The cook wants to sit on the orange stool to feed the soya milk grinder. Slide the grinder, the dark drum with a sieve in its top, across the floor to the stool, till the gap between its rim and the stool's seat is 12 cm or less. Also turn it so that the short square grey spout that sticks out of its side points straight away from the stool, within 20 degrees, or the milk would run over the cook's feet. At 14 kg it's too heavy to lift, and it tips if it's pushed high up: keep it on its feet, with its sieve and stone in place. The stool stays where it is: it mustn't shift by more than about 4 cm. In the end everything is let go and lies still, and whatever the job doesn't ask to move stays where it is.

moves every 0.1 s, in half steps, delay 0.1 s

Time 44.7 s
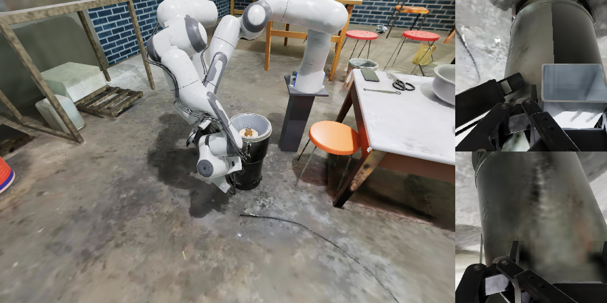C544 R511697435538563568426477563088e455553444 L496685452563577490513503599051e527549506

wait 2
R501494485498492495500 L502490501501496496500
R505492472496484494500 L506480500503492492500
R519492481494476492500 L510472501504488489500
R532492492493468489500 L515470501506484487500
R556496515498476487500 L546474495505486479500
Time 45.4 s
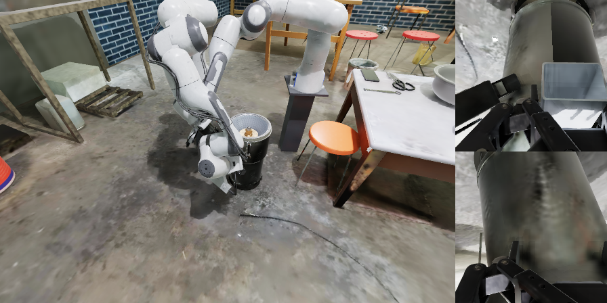C544 R512696433535564569422479559088e456553444 L496684452563577493509502600050e527550505

R577496535505486485500 L578480489505490472500e502520494
R578496537510494484500 L582488488503494472500e501522503
R601496552512498483500 L611492490502494465500
R623496566515500482500e538534507 L638492493502496458500
R628498570515502480500e540536507 L644492494502498456500
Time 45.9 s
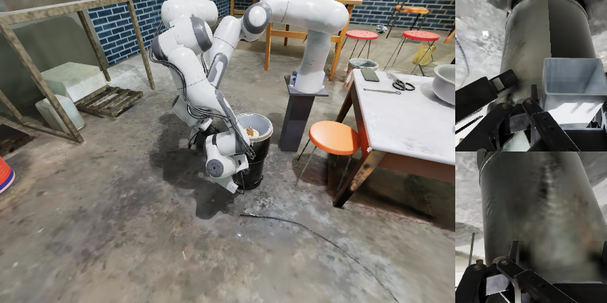C544 R516697433531566569418482554088e460553444 L498683451566575497504500600050e527551503

R631500573515502482500 L649490496500498456500e499520521
R635498574513504479500 L654484500501498454500e500516525
R635500574513504481500 L652482500500500456500
R623502572513502479500e537536509 L637482496499500460500e499512527
R633502573512502479500e543534511 L649478498500500458500e500512532
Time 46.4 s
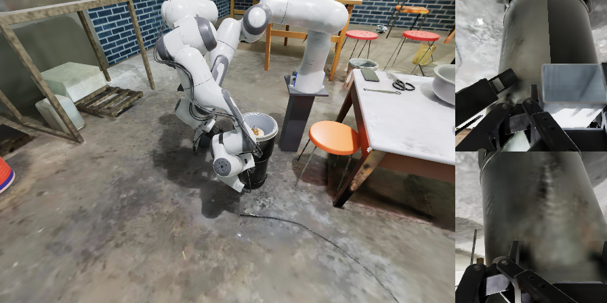C544 R522697435531566569417483554088e464553444 L505683453571571499502499600050e527552504

R623502572511502481500 L639480497499502460500
R619504571510502482500 L632476497500502462500
R619502571510504482500 L644478499499502460500e500512532
R627500573509504480500 L645480503499502460500e500514536
R627504573509504480500e540532512 L647478502500502458500e500514538
